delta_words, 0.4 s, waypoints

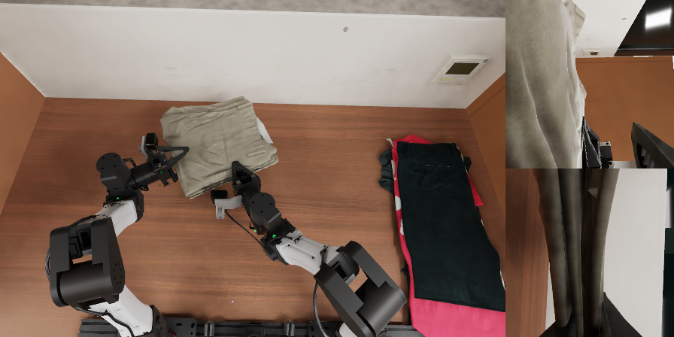R -35 727 341, -43 10 90, -3 -99 10, 13. L -165 708 364, 88 1 47, 0 -100 1, 60. Camera 904, 1 91 42, 100 -2 0

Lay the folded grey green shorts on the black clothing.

R right 16 up 12 near 2 tipaway 2 cw 3 close 13 L left 16 down 6 near 8 ccw 3 open 31
